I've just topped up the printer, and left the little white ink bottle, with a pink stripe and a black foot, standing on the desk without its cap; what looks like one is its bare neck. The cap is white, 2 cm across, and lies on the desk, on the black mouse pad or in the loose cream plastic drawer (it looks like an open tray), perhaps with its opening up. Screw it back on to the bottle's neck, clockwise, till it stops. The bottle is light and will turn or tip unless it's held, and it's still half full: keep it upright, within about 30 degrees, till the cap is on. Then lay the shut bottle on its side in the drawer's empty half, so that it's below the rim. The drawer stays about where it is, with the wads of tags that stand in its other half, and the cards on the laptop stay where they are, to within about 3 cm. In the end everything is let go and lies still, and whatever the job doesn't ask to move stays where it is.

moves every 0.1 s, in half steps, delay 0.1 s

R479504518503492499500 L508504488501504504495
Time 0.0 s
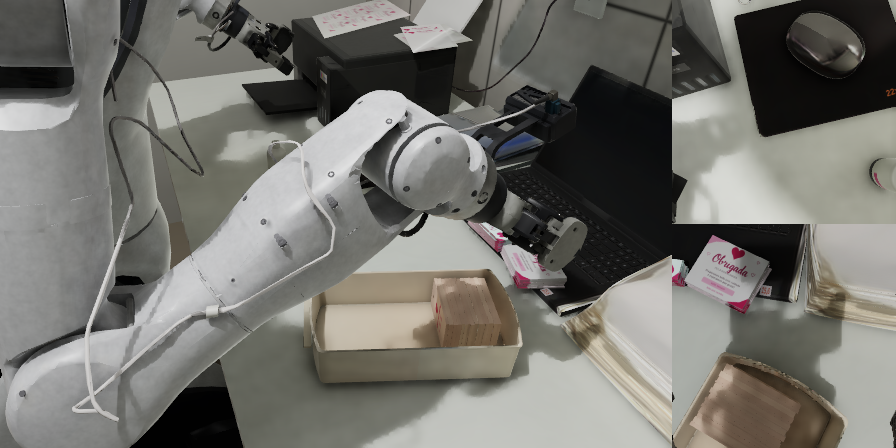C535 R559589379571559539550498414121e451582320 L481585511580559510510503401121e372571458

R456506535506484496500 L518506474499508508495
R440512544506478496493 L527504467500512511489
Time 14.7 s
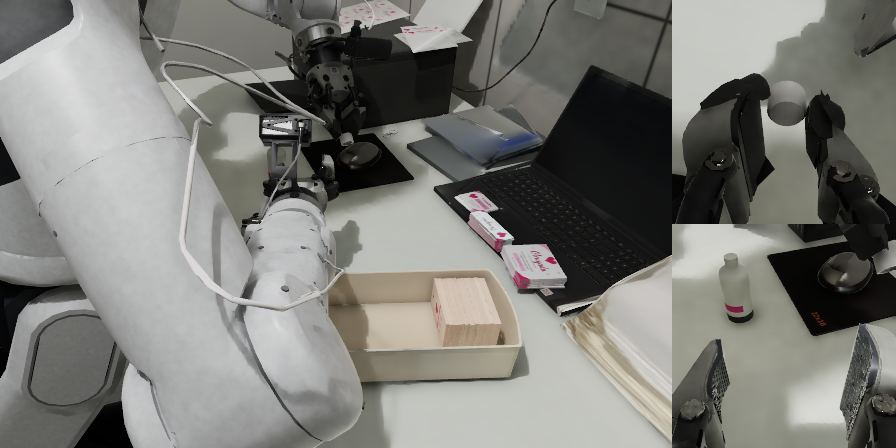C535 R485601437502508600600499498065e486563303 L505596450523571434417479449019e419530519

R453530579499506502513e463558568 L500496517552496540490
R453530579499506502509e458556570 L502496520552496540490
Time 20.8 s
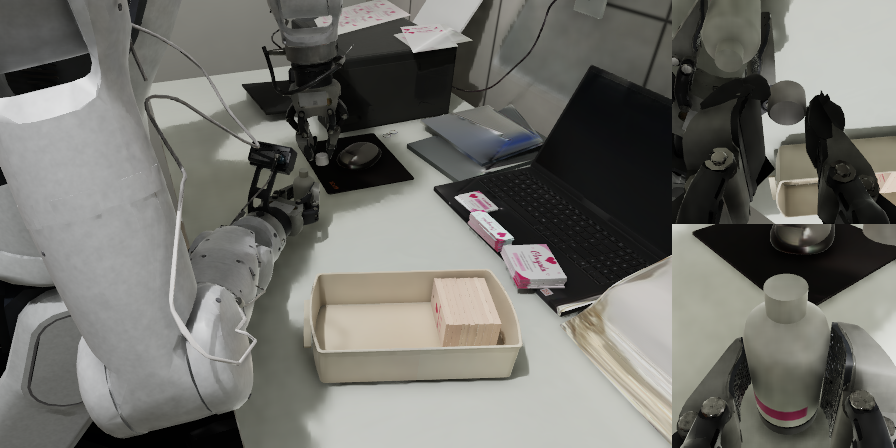C535 R487621451536509593593499464040e467580322 L493603447507600495599494514019e453495505

L457508502504414514490e474582531
L485504488497466503490
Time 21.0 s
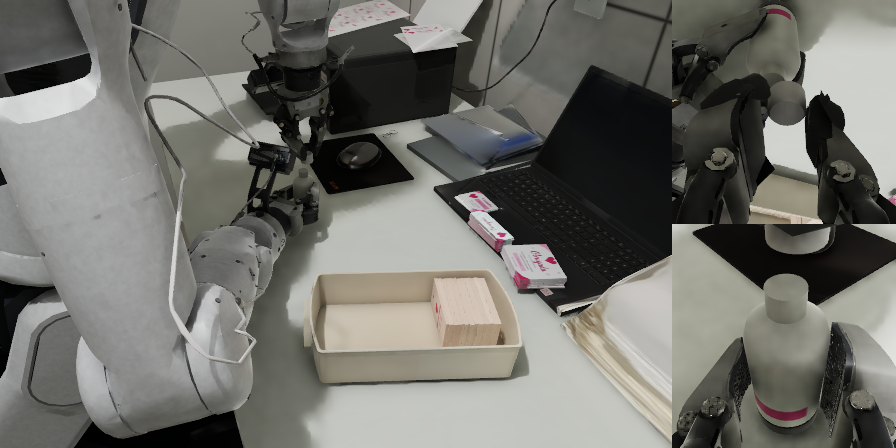C535 R487621451536509593593499464040e467580322 L486604449500600501581500559019e451503508

L499500491498494499490
hold
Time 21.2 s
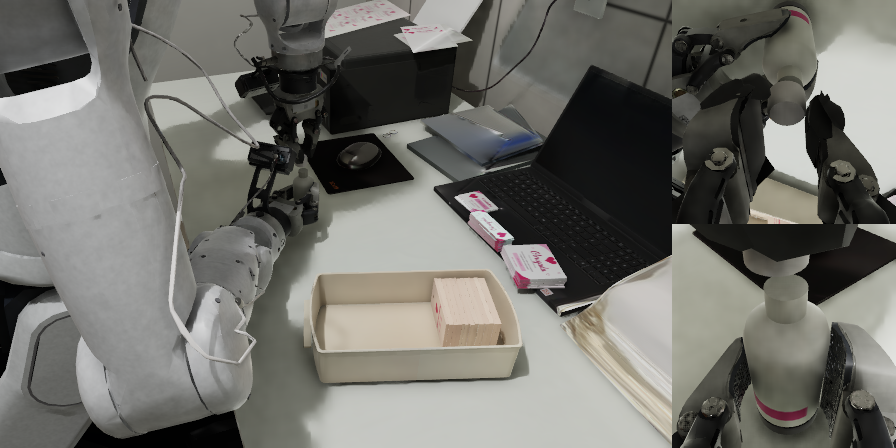C535 R487621451536509593593499464040e467580322 L486604448500600500579500561019e450506509

hold
hold
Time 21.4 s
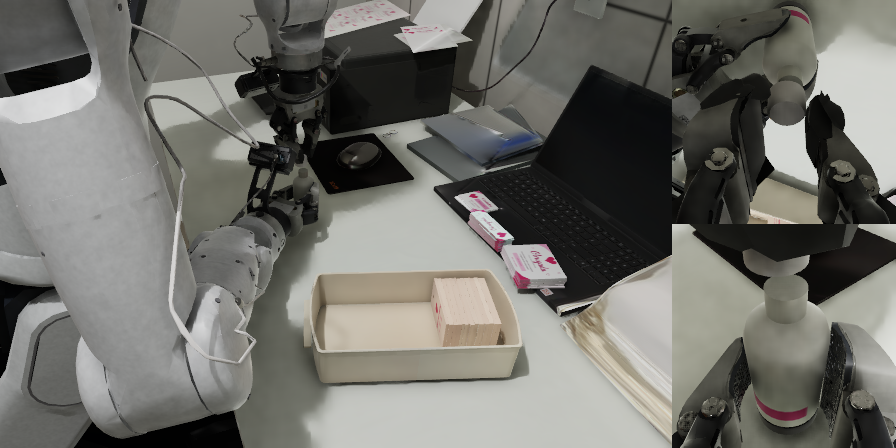C535 R487621451536509593593499464040e467580322 L486604448500600500579500561019e450506509

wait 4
L502506501500500500504
L502512501
L501512503e488536509
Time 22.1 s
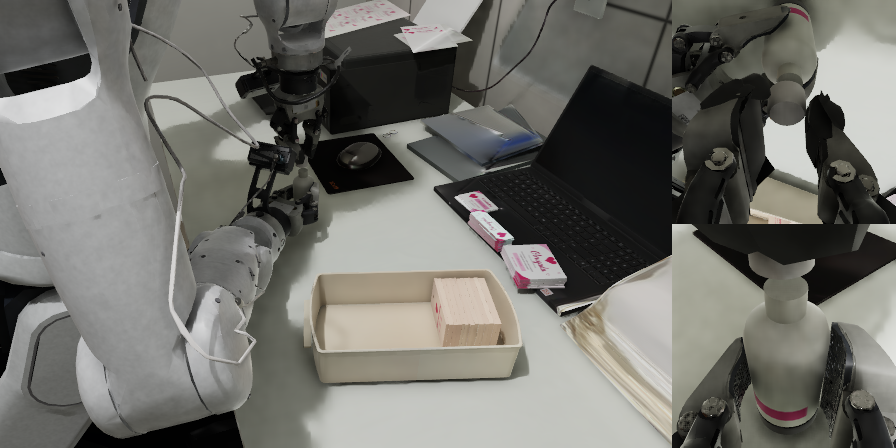C535 R487621451536509593593499464040e467580322 L486605448500600500579500561019e450507509

L501512503e483546511
L499512497
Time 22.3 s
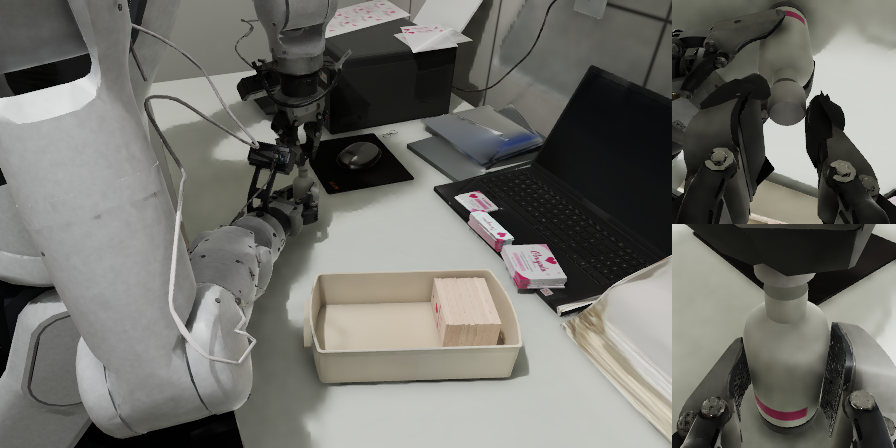C535 R487621451536509593593499464040e467580322 L486606448500600501580499560019e449509510

L500510500
L501510503e488528504
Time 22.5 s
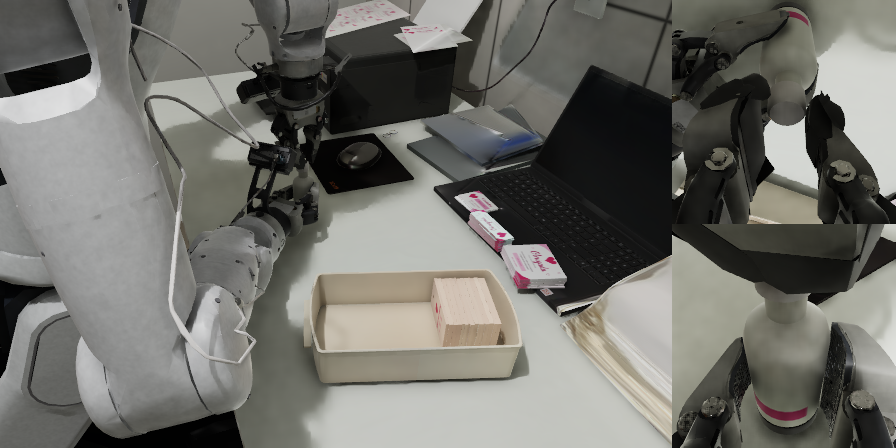C535 R487622451536509593593499464040e467580322 L486607448500600500579500561019e448513510

L500512500e487536506
L498512499
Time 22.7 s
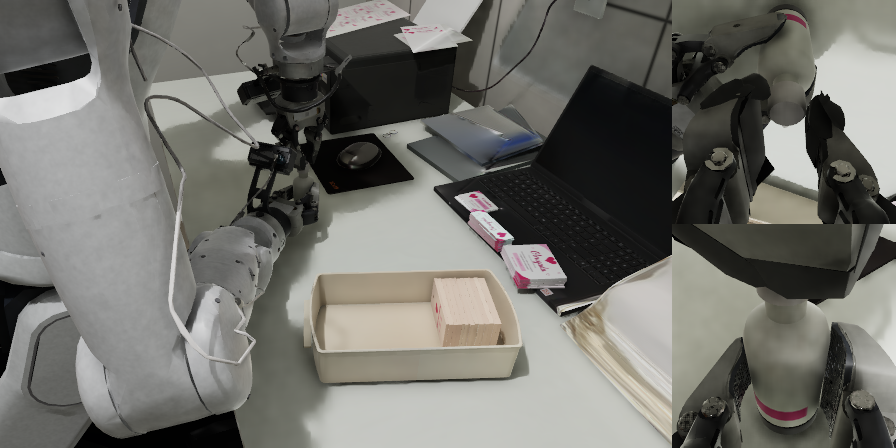C535 R487622451536509593593499463040e467580322 L486608448500600501579499561019e447515510

L499506502
hold
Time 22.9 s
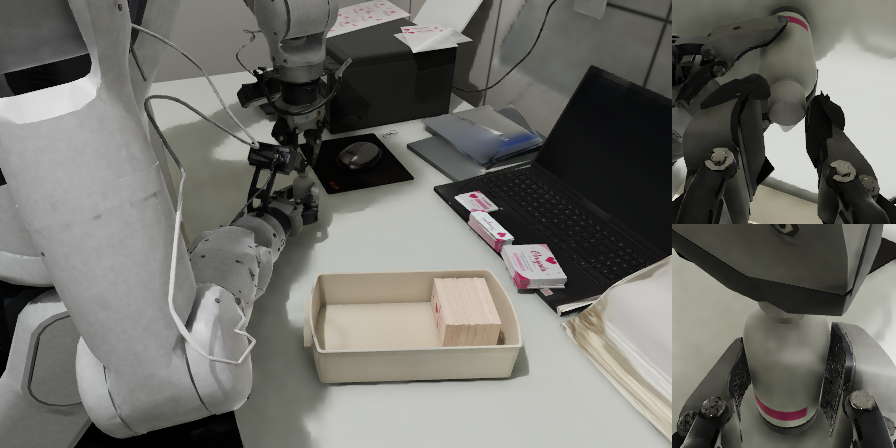C535 R487622451536509593593499463040e467580322 L486609448500600500579500561019e447517510

hold
hold
L500502500498498499514
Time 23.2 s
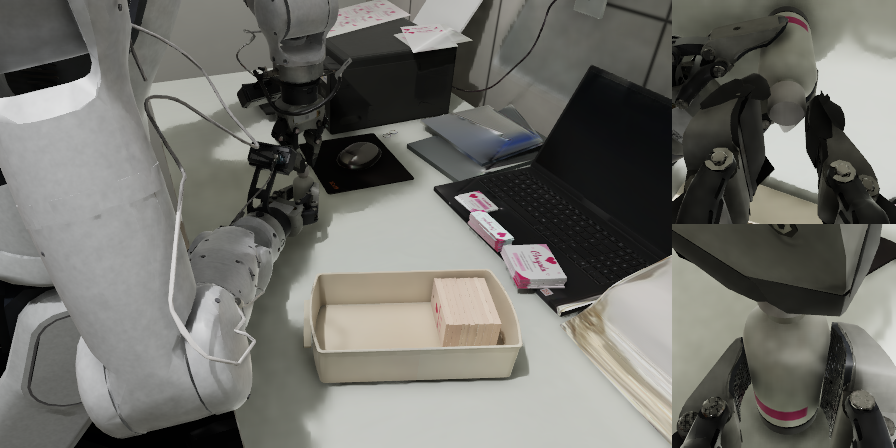C535 R487622451536509593593499464040e467580322 L486609448500600500579500561019e447517511

L500502500498498499513
L500500500500500500509
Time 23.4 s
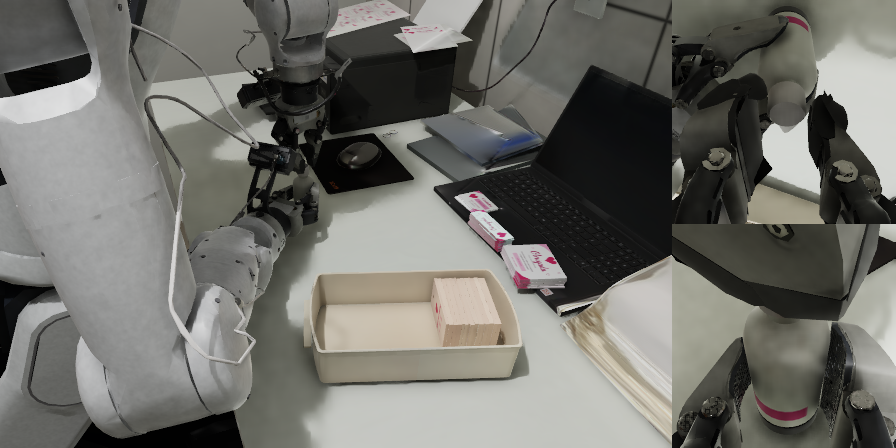C535 R487622451536509593593499464040e467580322 L486609448500600500579500561025e447517511

hold
hold
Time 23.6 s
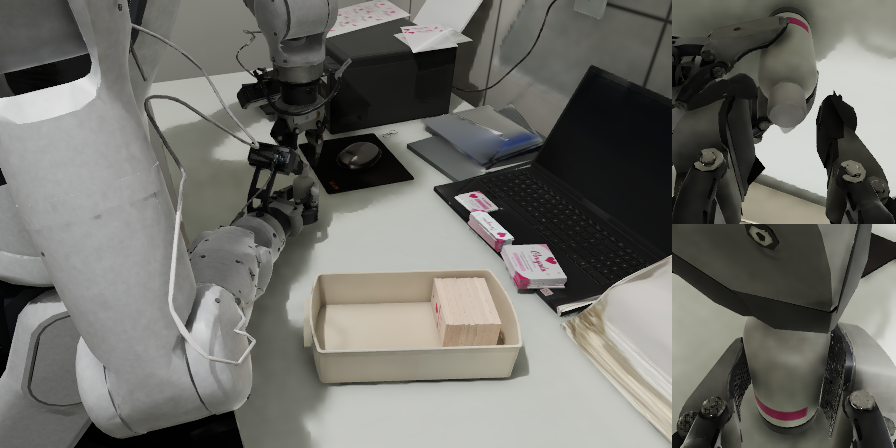C535 R487621451536509593593499464040e467580322 L486609448500600500579500561030e447517511

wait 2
L500506500
L500512500
L500510500500500500494
L500506500499500502494e496512499
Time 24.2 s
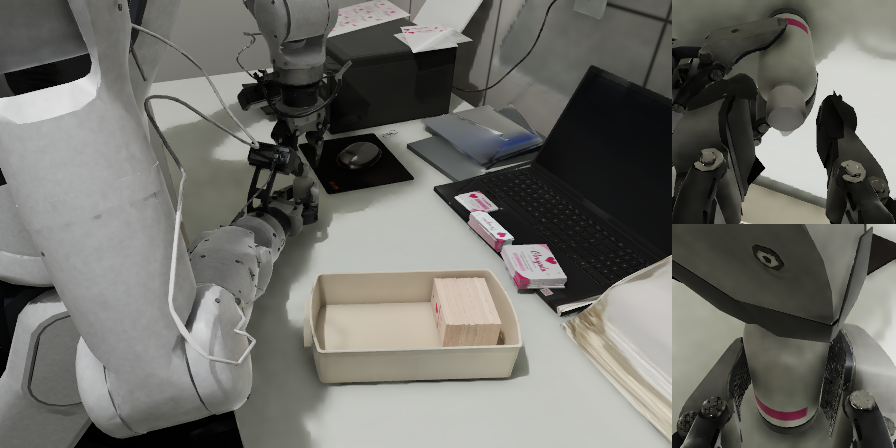C535 R487621451536509593593499464040e467580322 L486610448500600500579500561029e447518510

L501502498500500500489e496512501
L501502498500498500489
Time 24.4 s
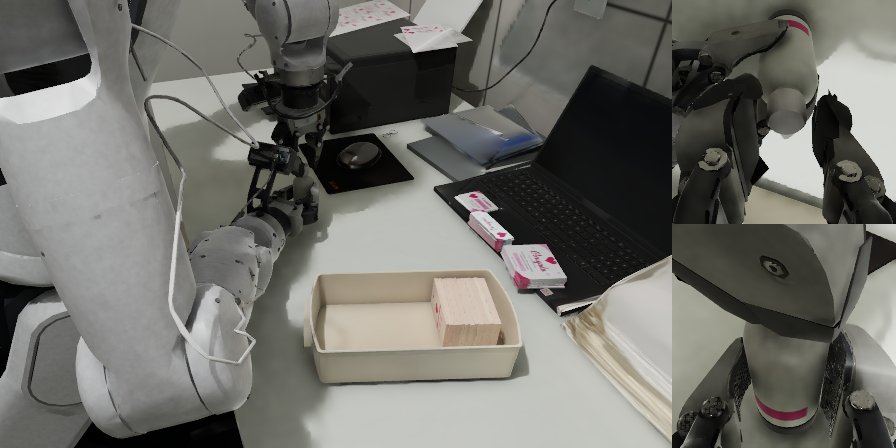C535 R487621451536509593593499464040e467580322 L487610448500600500579500561023e447519510

L498500499500500500489
L498500499500500500490
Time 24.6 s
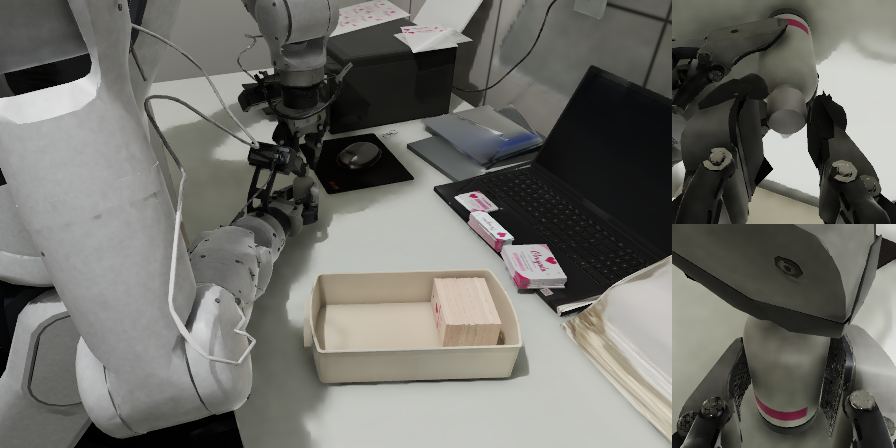C535 R487621451536509593593499464040e467580322 L487610448500600500579500561020e446519510

L500500500500500500494
L500500500500500500494
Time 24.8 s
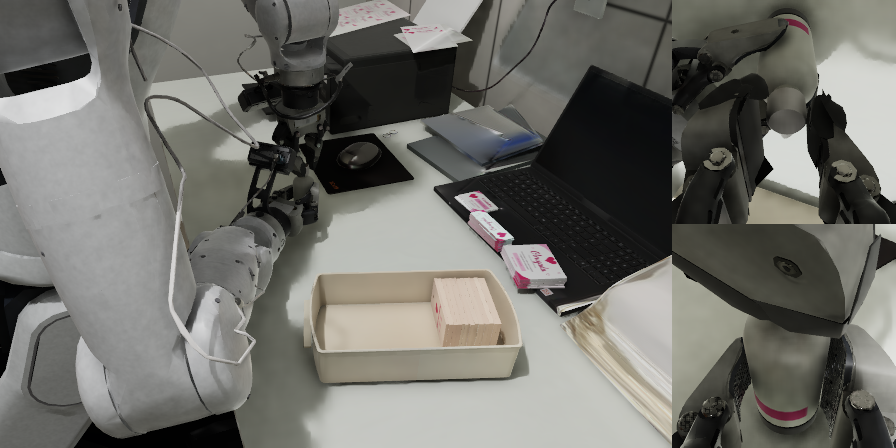C535 R487621451536509593593499464040e467580322 L487610448500600500579500561020e446519510

L500506500500500500494
L500512500500500500504
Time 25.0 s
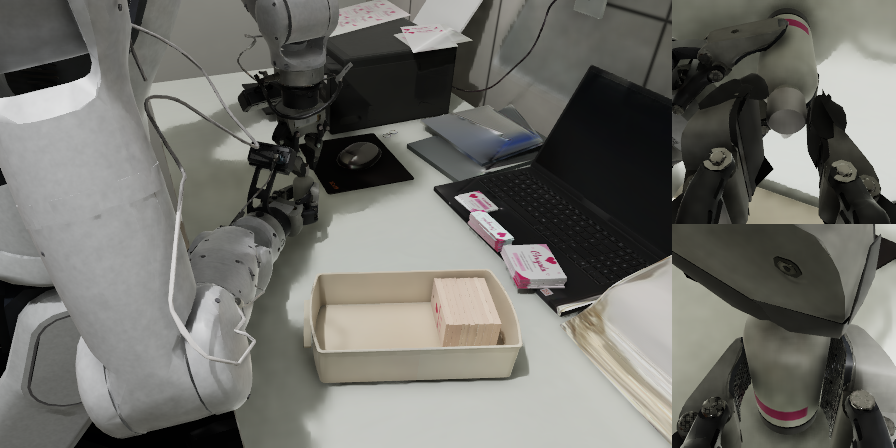C535 R487622451536509593593499464040e467580322 L487610448500600500579500561020e446519510

L500512500
R500496500 L497508501500532500500
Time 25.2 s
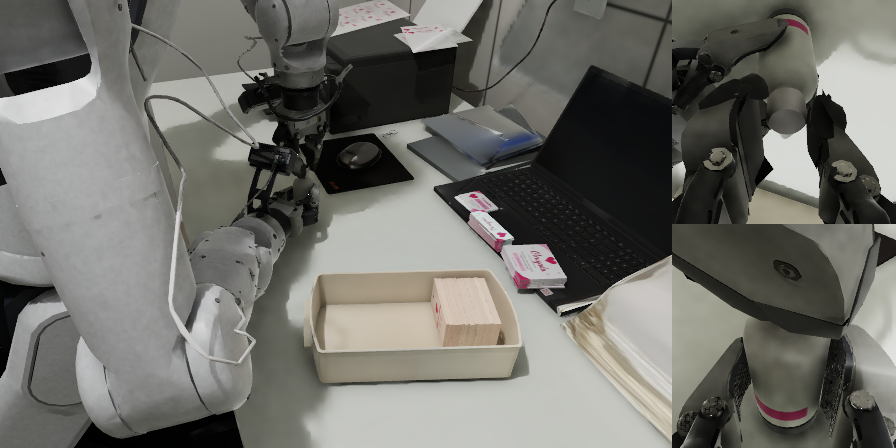C535 R487622451536510593593499463040e467580322 L487611448500600500579500561020e446519510

R499494502 L497506501500566500500e498504499
R499492502 L499504502502576501500e501502498
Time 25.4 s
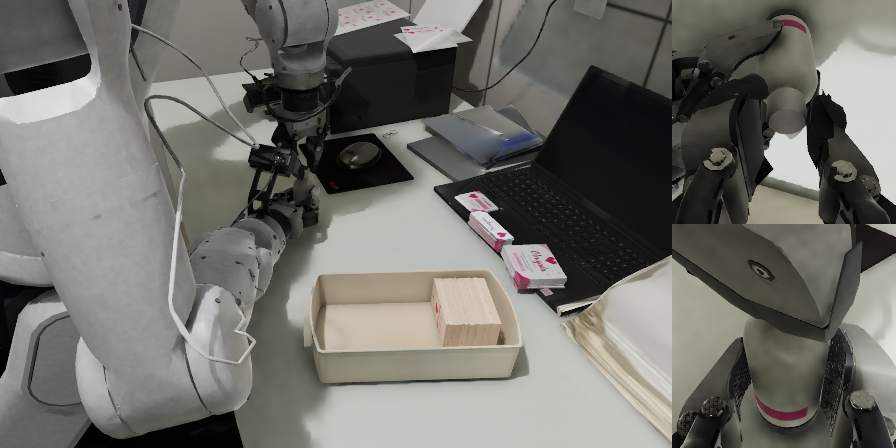C535 R487623451536510593593499463040e467580322 L487611447501600499588500547020e447519510

R499492502 L497504501499574502500
R499492502 L497504501499576502500
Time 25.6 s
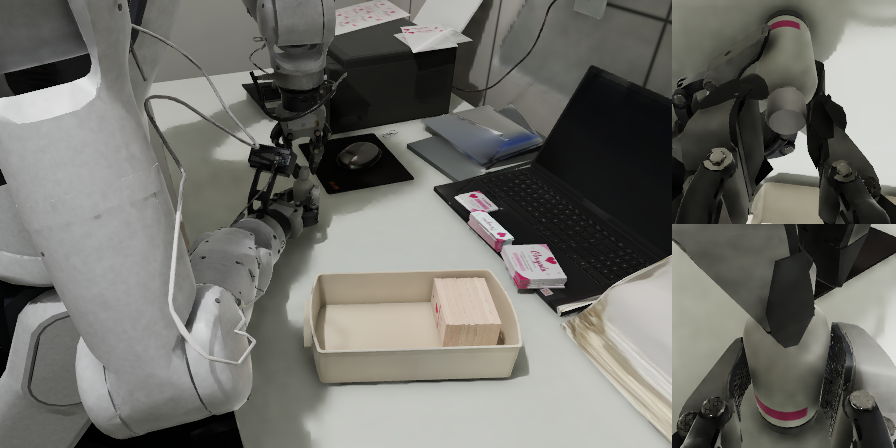C535 R487623451536510593593499463040e467580322 L487611447500600499599500513020e447519510

R499494502 L497504503502576501500
R499494502 L497504503502576501500
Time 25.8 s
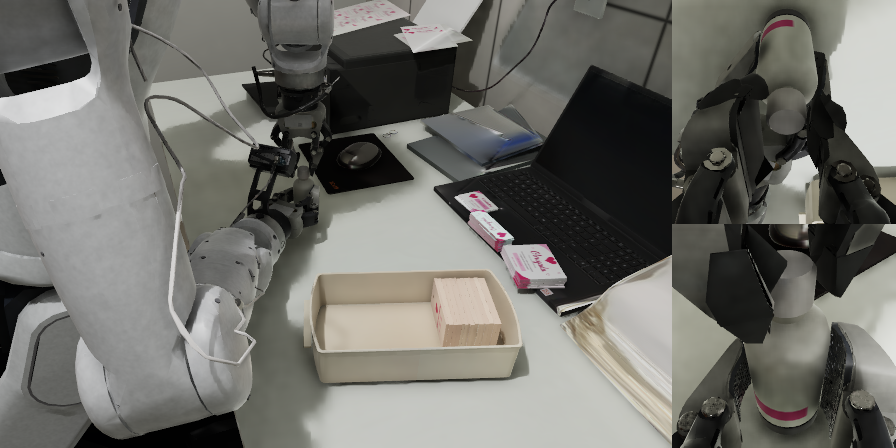C535 R487623451536510593593499463040e467580322 L487611448500600499600500491020e447518510

R499494502 L497506503502576501500
R499494502 L497506503501574503500
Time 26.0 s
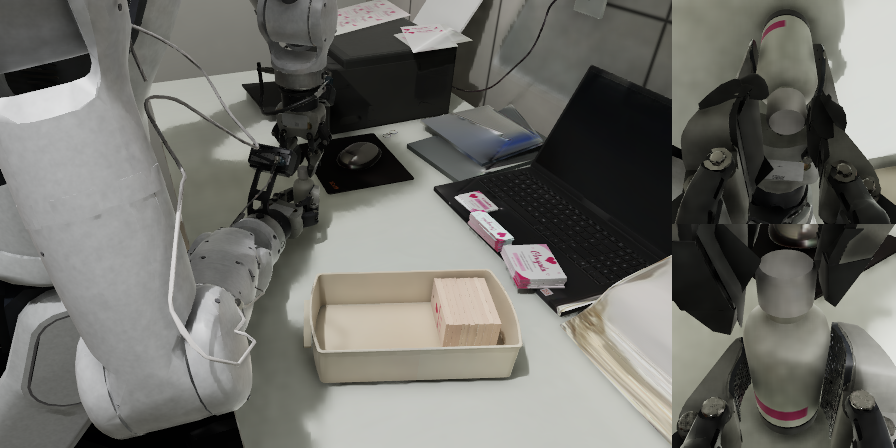C535 R487622451537510593593499463040e467580322 L487611447500600499590499456020e448517510

R499496502 L497506503501574503500
R499496502 L497504503502574501500
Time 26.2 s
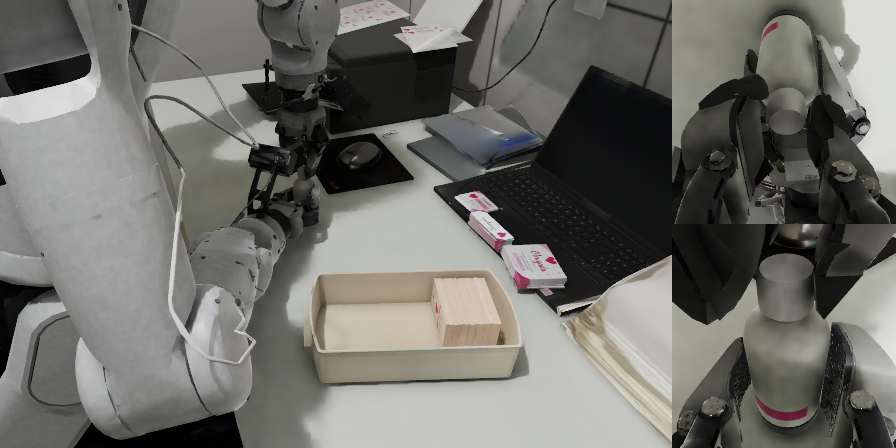C535 R487623451537510592593499463040e467580321 L487612447500600499575499434020e450513508

R499494504 L497502508502580501500e540416465
R497496503 L495502507502582501500e537422460
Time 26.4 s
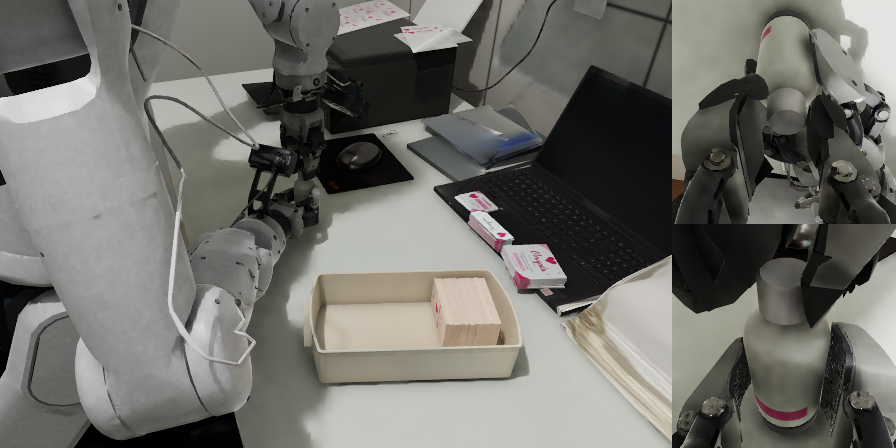C535 R487622451537510593593499463040e467580321 L487612447500600499555499416020e454505505

R499498504 L495502507504582501500
L497500508504580501500
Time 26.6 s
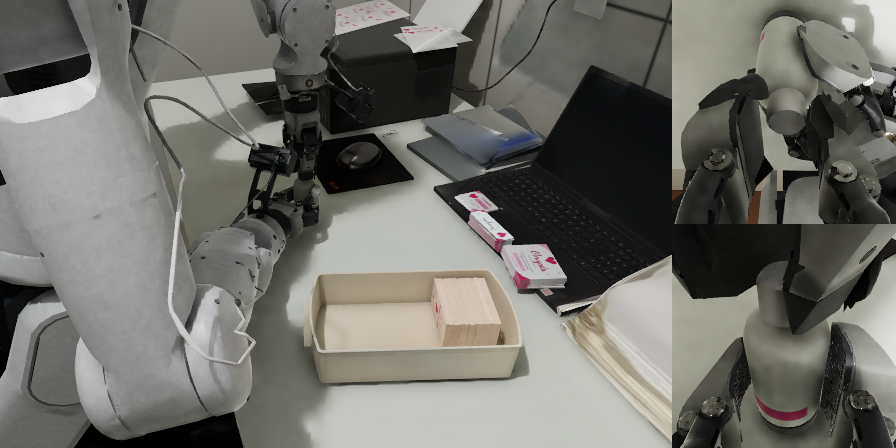C535 R487622451537510593593499463040e467580321 L487612447500600499534499406020e457499502

L498502506502578501500
L498502506502578501500
